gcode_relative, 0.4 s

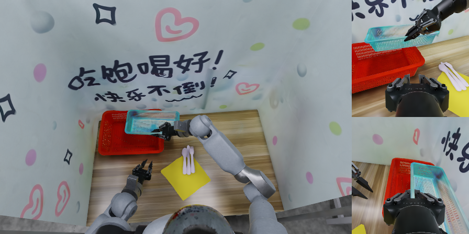R 488 191 181, 10 81 -58, 98 3 21, 11. L 357 195 130, 80 -19 -57, -24 -97 -1, 25. Camera 29 36 1257, 46 3 -89, 6 -100 0

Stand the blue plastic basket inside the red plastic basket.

T1 G91 G1 X-2.2 Y45.5 Z0.4 A-0.2 B0.2 C0.9 S0.6
T2 G91 G1 X0.0 Y0.0 Z0.0 A0.0 B0.0 C0.0 S24.2
